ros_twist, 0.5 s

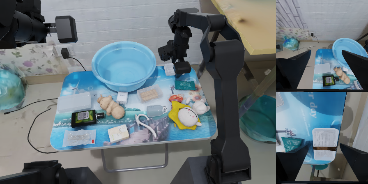R 454 -202 18, -1 -1 -100, 100 0 -1, 86. L 353 226 284, 75 0 -66, 1 -100 1, 86. Camera -97 9 578, 61 -4 -79, -8 -100 -1

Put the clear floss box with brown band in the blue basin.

right_twist: {linear: {x: -0.004, y: -0.001, z: 0.002}, angular: {x: 0.00, y: 0.00, z: 0.00}}
right_gripper: {position: 0.046}
left_twist: {linear: {x: 0.000, y: 0.000, z: 0.000}, angular: {x: 0.00, y: 0.00, z: 0.00}}
left_gripper: {position: 0.086}
